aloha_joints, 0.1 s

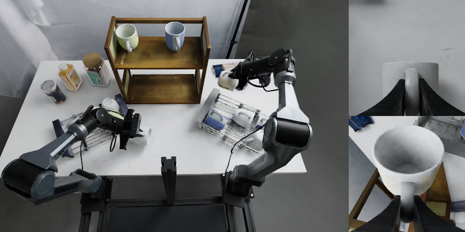R joints 3 93 -83 33 66 86, 393 -283 263, 45 42 -78, -87 41 -29, 13. L joints -26 72 -38 -36 48 103, 192 115 130, 12 -52 -85, -96 17 -24, 13. Camera -162 -22 900, 49 -2 -87, -2 -100 0
[-0.446, 1.249, -0.671, -0.636, 0.837, 1.801, 0.13, 0.050, 1.618, -1.440, 0.578, 1.155, 1.509, 0.13]

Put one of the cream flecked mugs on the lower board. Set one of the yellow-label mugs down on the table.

[-0.457, 1.350, -0.642, -0.775, 0.812, 1.893, 0.00, 0.050, 1.618, -1.440, 0.578, 1.155, 1.509, 0.00]
